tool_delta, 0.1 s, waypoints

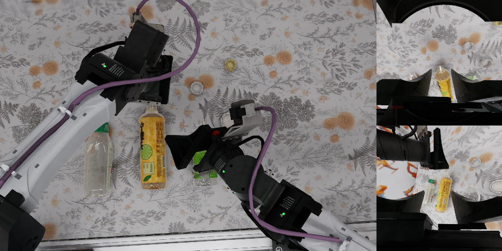R -1 619 96, -57 35 74, 70 69 21, 76. L -82 690 210, 12 92 37, 99 -7 -14, 56. Camera 777, 1 98 19, 100 -1 0

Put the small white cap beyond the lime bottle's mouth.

R572480443544513511492 L532574530494511520499
